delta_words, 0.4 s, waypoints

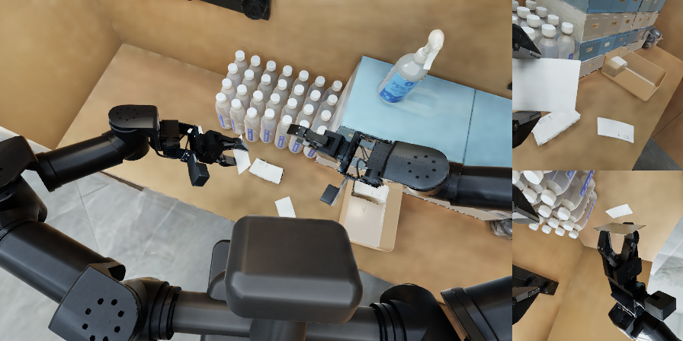R 99 602 272, -81 32 50, -41 -90 -9, 72. L -51 735 264, 79 61 1, -56 73 -39, 60. Camera 962, 0 96 28, 100 0 0

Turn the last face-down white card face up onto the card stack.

R right 0 tipaway 0 open 1 L right 41 up 62 away 18 tipaway 6 cw 11 tipright 15 close 6
